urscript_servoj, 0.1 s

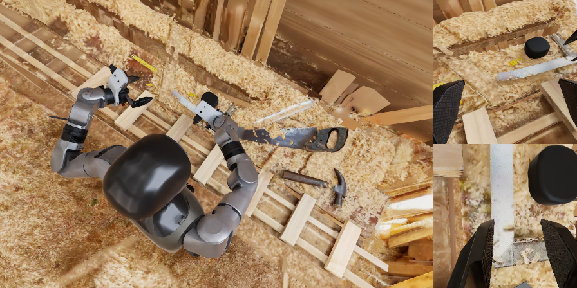R joints -73 -4 69 36 21 34 28, 313 118 48, 22 54 -81, 96 1 27, 39. L joints 30 47 55 -25 -43 42 -47, 213 314 182, 83 -25 -50, -29 -96 0, 81. Camera 41 -133 952, 22 18 -96, 63 -77 0
servoj([-1.2668, -0.0710, 1.1970, 0.6315, 0.3670, 0.5922, 0.4966]) # right
rq_move(134) # right
servoj([0.5274, 0.8250, 0.9586, -0.4424, -0.7484, 0.7271, -0.8134]) # left
rq_move(3) # left

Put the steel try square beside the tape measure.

servoj([-1.2005, -0.3719, 1.0629, 0.1121, 0.4928, 0.8708, 0.4232]) # right
rq_move(131) # right
rq_move(0) # left
